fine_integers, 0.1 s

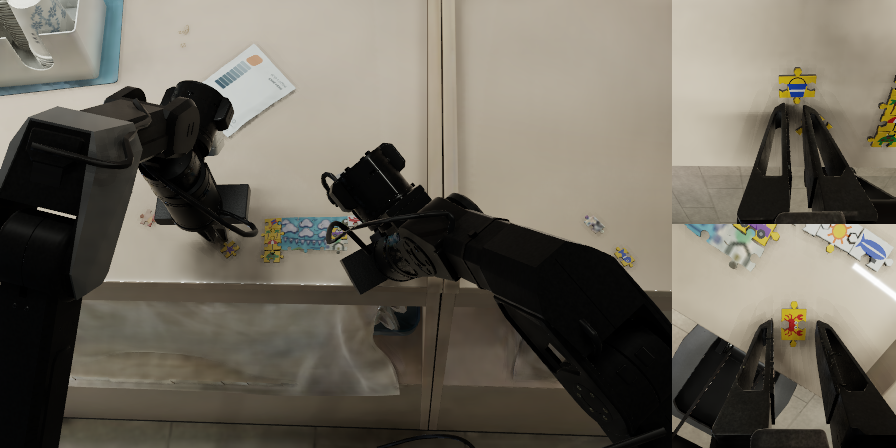R 389 38 14, 30 25 -92, 56 -83 -4, 22. L 416 236 13, 0 -1 -100, 4 -100 1, 7. Camera 18 -7 862, 44 11 -89, 7 -99 -8
38878,3816,1350,-28093,-8561,-5572,2218,41573,23612,1295,31311,627,-28,740

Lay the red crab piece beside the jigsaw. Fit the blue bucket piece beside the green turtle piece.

38903,3796,1343,-28103,-8558,-5594,2847,41774,23594,2422,31369,623,88,660
